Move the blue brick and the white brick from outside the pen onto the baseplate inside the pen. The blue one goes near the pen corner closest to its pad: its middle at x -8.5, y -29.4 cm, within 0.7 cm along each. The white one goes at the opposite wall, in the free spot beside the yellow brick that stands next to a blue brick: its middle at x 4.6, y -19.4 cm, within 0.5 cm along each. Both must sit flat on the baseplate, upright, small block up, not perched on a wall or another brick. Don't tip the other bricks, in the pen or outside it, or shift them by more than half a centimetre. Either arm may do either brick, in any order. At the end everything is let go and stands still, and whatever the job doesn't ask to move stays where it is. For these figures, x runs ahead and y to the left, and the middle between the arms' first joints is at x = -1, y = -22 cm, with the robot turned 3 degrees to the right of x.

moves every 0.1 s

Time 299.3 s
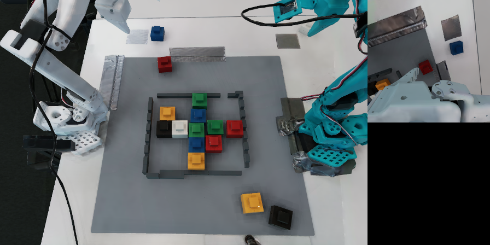C564 R473586346507599514469515406114 L562591345502599511497511401114

R501501503500496499487 L502501503501505501487
R500504505500491499487 L505501507502511501487
R501506511499481497477 L508503512503522502477
R502508513498473496484 L511505515505531504484
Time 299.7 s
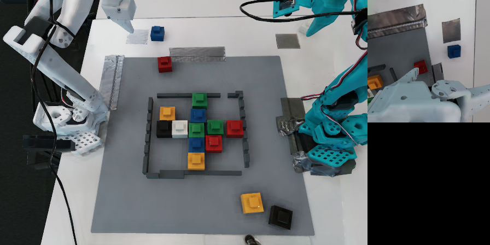C564 R474588348507599514486515402095 L563593347502599511478511403094

R504511517498465495476 L514506519507539505477
R505513520498460494484 L516508521507545506485
R505516520497459494477 L517509522507546507477
R504516520497459493484 L517509522507546508484
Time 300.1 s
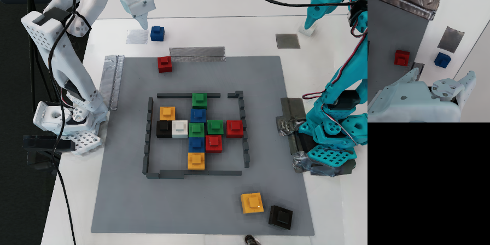C564 R476594356508599515541510410068 L569597355504598518424514437067

R504516520497458493477 L517509522508546508477
R504516520497458493484 L517511521508546509485
R504517518497459493477 L516512520508544509477
R503518517497460493484 L515512520508542510484
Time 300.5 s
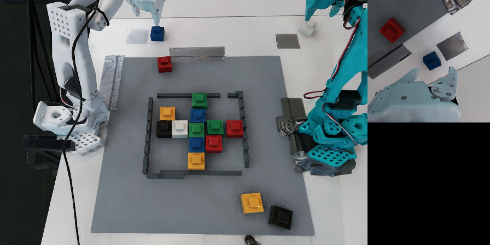C564 R479600363509598516586500449041 L575602363506597525400507498041

R502517514498465493477 L513510518507537509477
R501516512498469494484 L511510515507532508485
R501512509498476496490 L509509511505525506491
R500510507498482497500 L508507509504519505500
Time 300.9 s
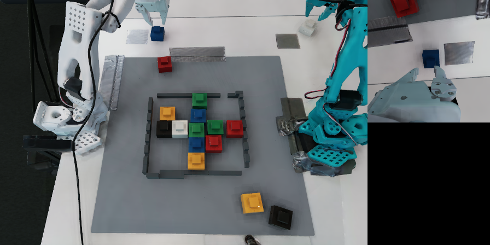C564 R481606368511598518599492485022 L578607368508595529408496538023

R499507503499490498500 L506504505502511503500
R498505502499496500500 L504503501500505501500
R498502501 L502501500
R498502500 L502499500
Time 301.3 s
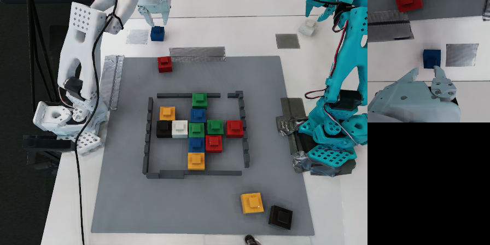C564 R481608369511598519599491489022 L578608369508595529410495543023

R497500500 L502498500
R497500499 L502498500
R497501498 L502498500
R497500499 L502498500
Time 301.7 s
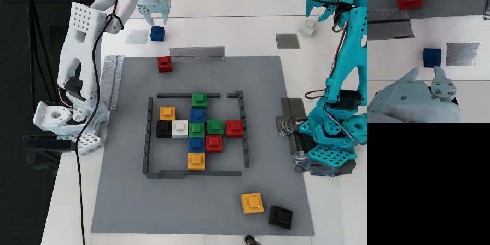C564 R481608369511597519599491490022 L579608369508595529410494544023

R498500499 L501499500
R498500499
hold
hold
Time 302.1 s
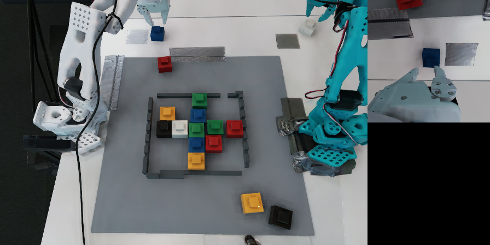C564 R481608369511598519599491491022 L579608369508595529411494544023

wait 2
R497503499499500501500 L501503501
R495505499498500501500 L502506502
R496507500499500501500 L501510500499501500500
R498509501499501501500 L500512499
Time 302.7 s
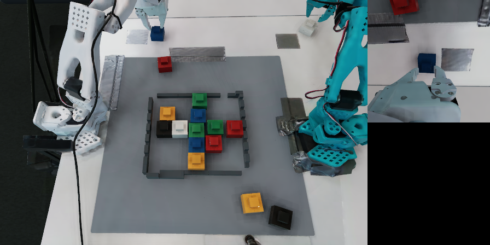C564 R479610368508599515599493493022 L579609370509595531411494545023

R500509502 L500511499497500501500
R501507503 L500510499
R501506502 L499508500
R500505501 L499504500
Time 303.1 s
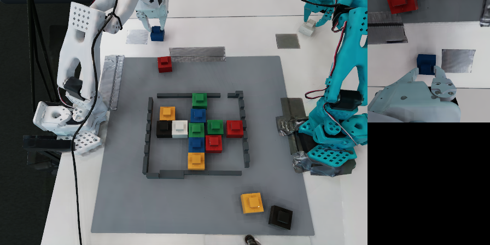C564 R479612368508598515599493493022 L579612370508595529411494545023

R500503501500502500478 L500503500500500500477
R501501501500502500478 L500502499499500500477
R501501501500501500486 L499502499499500500484
R500502501500501500486 L499502499499500500484
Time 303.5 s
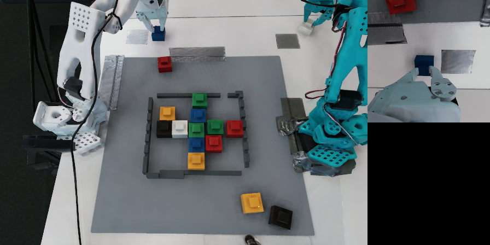C564 R479612368508598515599493493015 L579612370508595529411494545016

R500502501500501500486 L499502499499500500484
L499502499
hold
hold
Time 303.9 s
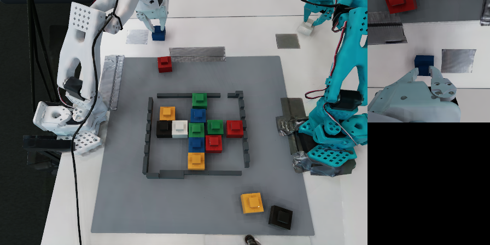C564 R479612369509598516599493492015 L579612370508595529411494545016

hold
R500496500501500500490 L500494500501500500490
R501491500 L500487501
R502486500502502499490 L496479499502498499490
R503483499503503499490 L492472498502496499490
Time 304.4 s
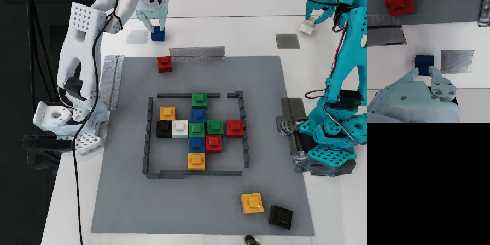C564 R478611368508599514599493491015 L579609368508596527411495546016

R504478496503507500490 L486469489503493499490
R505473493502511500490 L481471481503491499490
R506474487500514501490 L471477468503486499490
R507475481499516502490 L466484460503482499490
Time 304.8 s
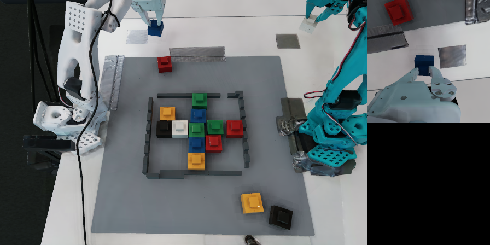C564 R478603365507599512597496477015 L571600357505596528407495536016

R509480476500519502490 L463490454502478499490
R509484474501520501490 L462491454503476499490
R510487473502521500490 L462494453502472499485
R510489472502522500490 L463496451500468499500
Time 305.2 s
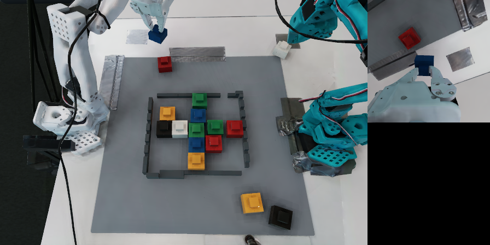C564 R481598354506600508587499450015 L556597338497596529400496503000

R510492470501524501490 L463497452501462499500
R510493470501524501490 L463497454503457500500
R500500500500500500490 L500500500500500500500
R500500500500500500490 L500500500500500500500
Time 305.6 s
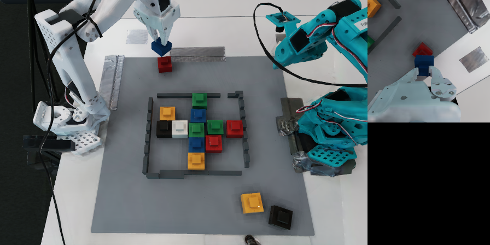C564 R483598347504600504575499434015 L549598327491596525404497474000

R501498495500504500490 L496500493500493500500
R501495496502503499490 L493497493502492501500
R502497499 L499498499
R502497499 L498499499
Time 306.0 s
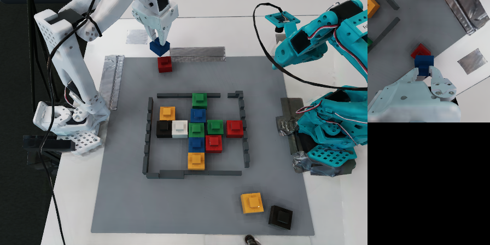C564 R483598347504600504575500434015 L548597326489596526405497470000

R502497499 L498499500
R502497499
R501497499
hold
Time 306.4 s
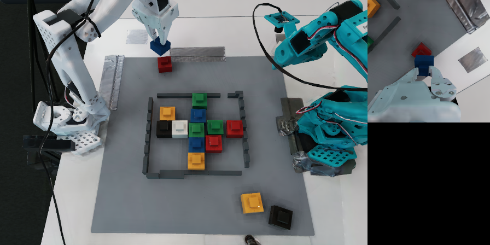C564 R483597346505600505574500433015 L547597326489596526405497469000

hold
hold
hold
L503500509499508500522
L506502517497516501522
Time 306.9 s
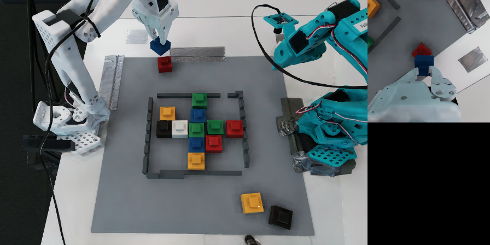C564 R483597346505600505574500433015 L548598326491597524404497473010

L513506528493528500518
L518509537490536500505
L520512538487537499500
L521514537486535499500
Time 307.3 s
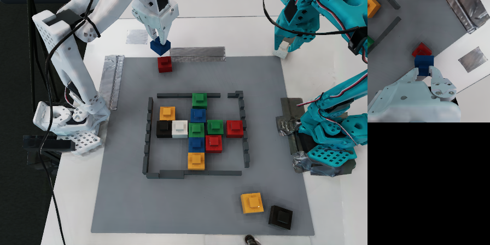C564 R483597346505600505574500433015 L553601341500599513402497519021

L519514533487530499500
L517515529489526499500
L512511520494517499500
L508509511497509499500
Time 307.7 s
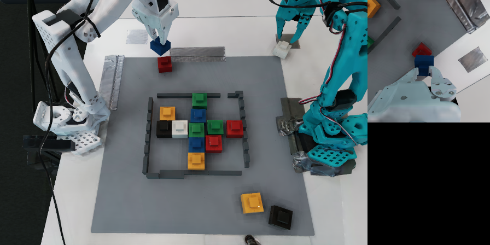C564 R483597346505600505574500433015 L558606350503600500411503546021

L505504505499505500500
L504502502499503500500
L503501501
L503501500
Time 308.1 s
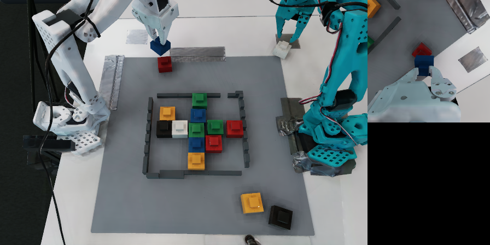C564 R483597346505600505574500433015 L558606351503600499412503547021

L503501500
L503501500
L502501500
hold
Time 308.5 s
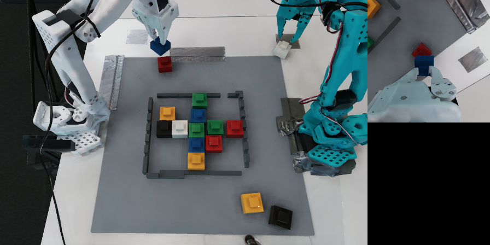C564 R483597346505600505574500433015 L558606351504600499413503548021

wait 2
L501503503501501500500
L502505505501502500500
L502509503
L502512501500502500500
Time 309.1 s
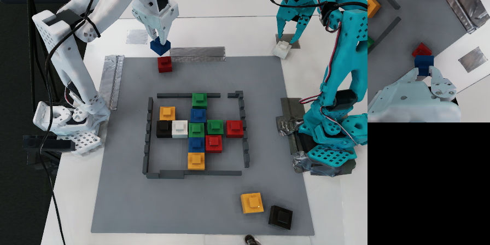C564 R483597346505600505574500433015 L559609352503600500414503551021

L501511500
L500511499
L499507500
L499504499
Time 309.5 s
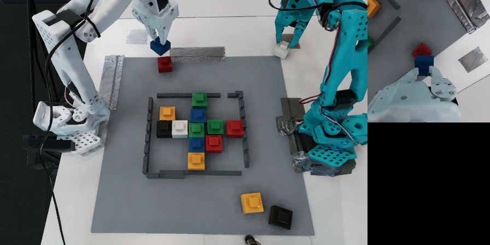C564 R483597346505600505574500433015 L559612352504600499414503552021

L499502500500499500478
L500501500500499500478
L499501500500499500486
L499501500500499500486
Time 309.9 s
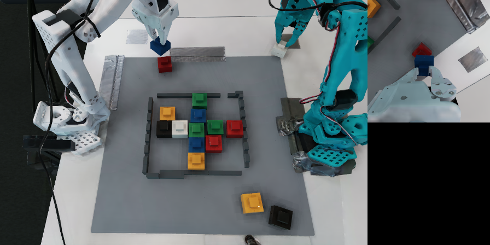C564 R483597346505600505574500433015 L559612352503600499414503552015

L499501500500499500486
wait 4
R500498499 L500493500
R500497498 L499486500501500500490
R500497494499503500490 L495476496501496500490
R500497490499506501490 L492467494502492500490
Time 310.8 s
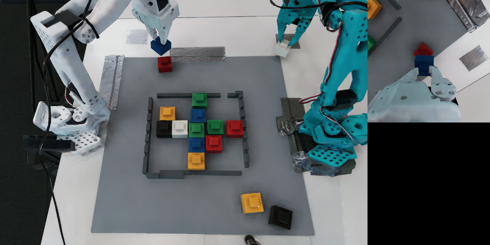C564 R484596345506600506572500431015 L559608350504600496414505551015

R503498487499510501490 L483468480502484501490
R506498486501513500490 L475473465501477501490
R506499483501515500490 L470481455501469501490
R505499481500516500490 L467487454503464501490
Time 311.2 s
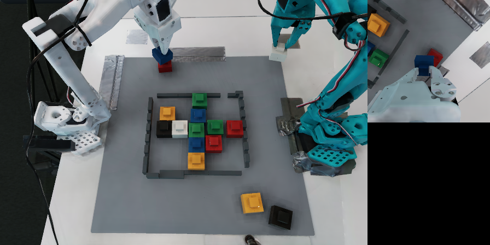C564 R485596338505600504557500418015 L550598336504600499402504519015

R506499481500517500490 L466492451501457501490
R507499481501517500490 L467494450500453500490
R506499481501517500490 L466496450500449500490
R506500481501518500490 L466497450500445501490
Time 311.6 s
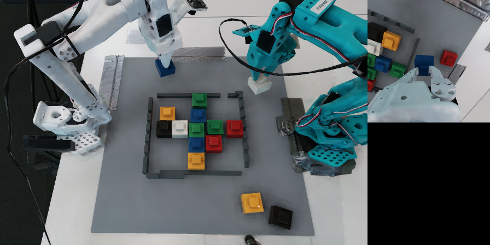C564 R488596330505600503534501406015 L535597317503600501412503453015

R506502482501519500490 L463498449500445501490
R507504482501518500490 L461499449500446502490
R506506484500516500490 L465500452500452501490
R505508485500515500490 L467500454500458501490
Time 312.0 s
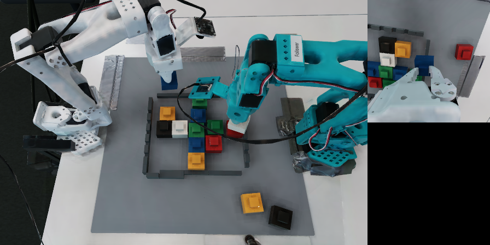C564 R490598323505600502510501400015 L522597298503600502464503407015

R503510490500511500490 L472504460500467501490
R503511494500509500490 L477507465500474501490
R502510497500505501490 L486512477500483500490
R500510498499502502490 L493517486500490500490
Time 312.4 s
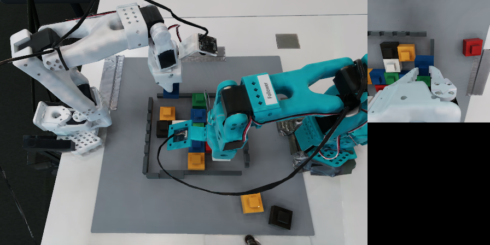C564 R491601320505600502499502400015 L513602287501600502494502400015

R499508500 L498513494500495500490
R500505500 L500508497
R500503500 L499503498
R500502500
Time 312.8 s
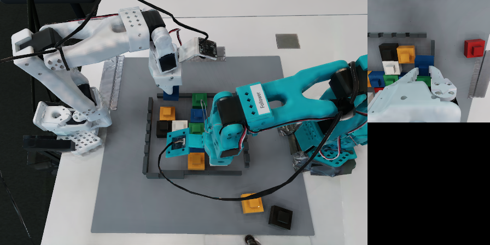C564 R491603320504600502498502400015 L513605286501600502496502400015

L500499498
L499498499
L499498499
L500499499
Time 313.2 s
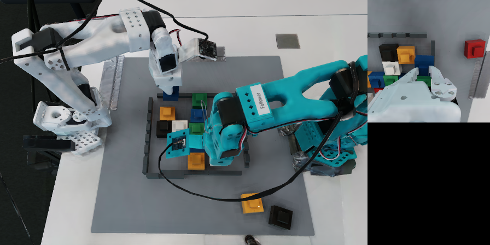C564 R491603320504600501498501400015 L513605286501600502497502400015

hold
hold
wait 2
R498502501 L499501499
R496504502500499499490 L499503499
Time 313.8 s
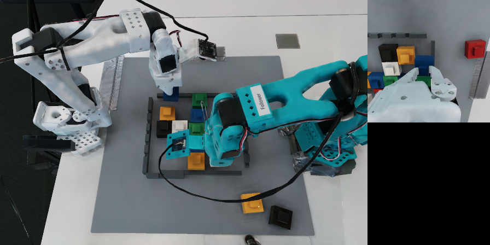C564 R491604320503600501498501400015 L513605285501600502498502400015

R494504502 L499503499
R496502502 L499503499
R497502500 L499503499
R497504499 L500504499
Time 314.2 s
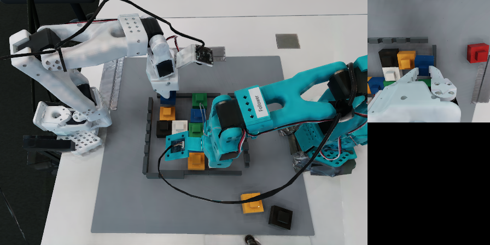C564 R489606320503600501497501400015 L512606285500600502498502400015

R497505499 L500504499
R499503498 L500504501
R500502496 L500504502
R499504497 L500505502
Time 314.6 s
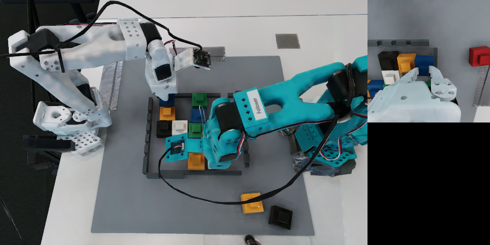C564 R488608319503600501498501400015 L512607285500600502498502400015

R499505499500499501490 L501505502
R499503500 L500503501
R500502500 L500504500
R500504500 L500506499
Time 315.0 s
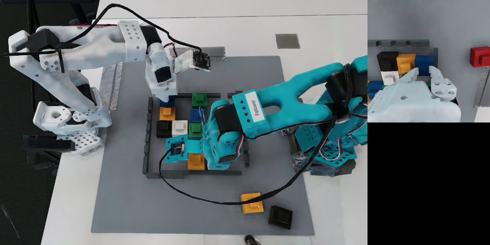C564 R489609319504600501498502400015 L512608285500600502499502400015

R499505500 L501507500
R499505499 L501506499
R499504499 L501505499
R499504500 L501504500
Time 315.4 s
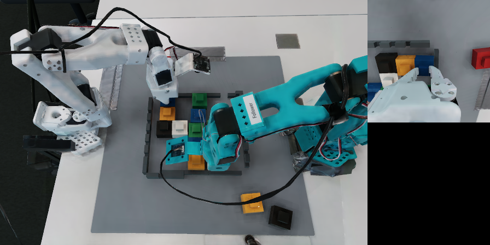C564 R489610319504600501498502400015 L512610285500600502499502400015

R499502500 L501503500
hold
hold
hold
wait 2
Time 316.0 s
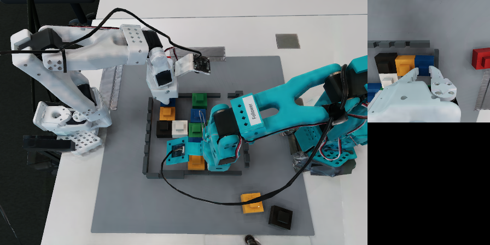C564 R489610319504600502498502400015 L512611285501600502499502400015

hold
R499502500 L500499498500500500514
R499503500 L500497496500499500513
R499501499500501500514 L499493496500499501511
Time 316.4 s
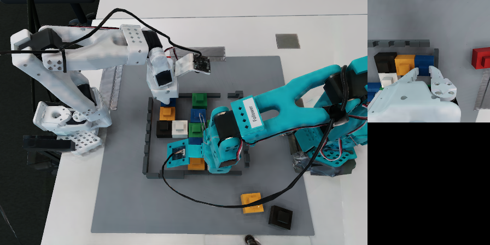C564 R489611319504600502498502400015 L513611284501600502501502400025

R498499498500501501509 L498489498500500502500
R499495499500501500507 L498482499
R502491500 L498477499
R502484499 L505473501
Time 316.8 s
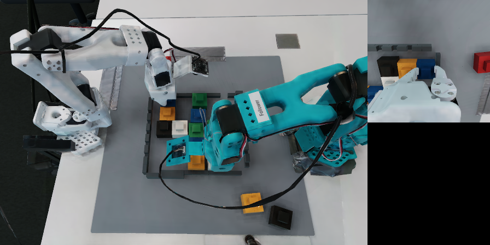C564 R487610318501600500498500400023 L513605284502600503501503400026

R503477500 L512470502
R497471498 L518473504500500501513
R489469496 L522478505500500500513
R483473493501501498517 L516485504500500501509
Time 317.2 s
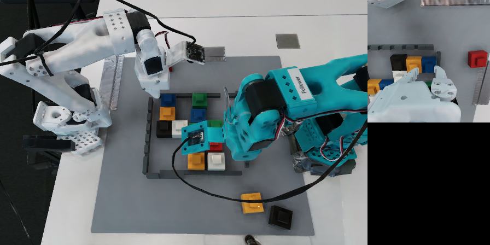C564 R484600317501600500497500400026 L520595285500600502501502400038

R480478492500501498517 L511491502
R485485494500500499512 L506495501
R491489496 L502497501
R495494498
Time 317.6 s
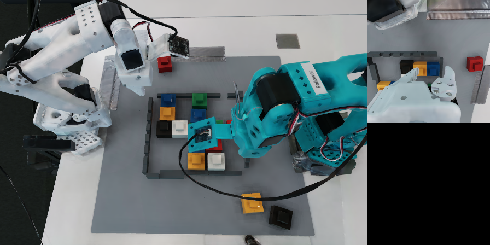C564 R479595315501600500497500400039 L522593285500600502501502400039

R499497499
R500498500
R500498500
R500498500
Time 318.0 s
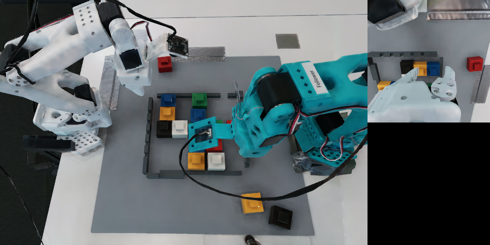C564 R479594315501600500497500400039 L522593285500600502501502400039

R500498500
hold
hold
hold
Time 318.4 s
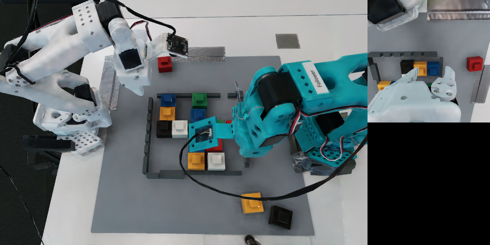C564 R479594315501600500497500400039 L522593285500600502501502400039

hold
hold
hold
hold
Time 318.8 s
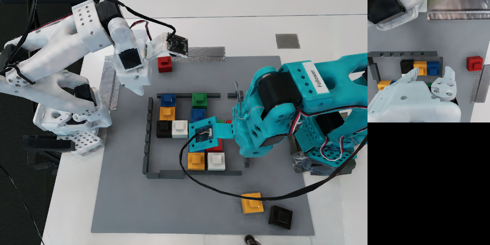C564 R479594315502600500497500400039 L522593285500600502501502400039

hold
hold
hold
hold
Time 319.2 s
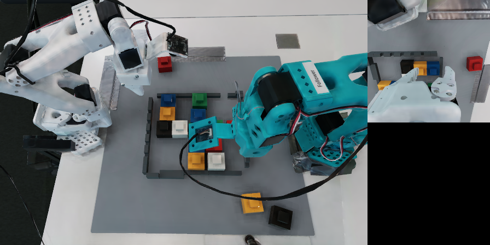C564 R479594315502600500497500400039 L522593285500600502501502400039

hold
hold
hold
hold
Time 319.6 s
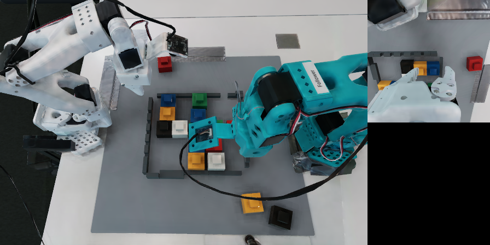C564 R479594315502600500497500400039 L522593285500600502501502400039

done
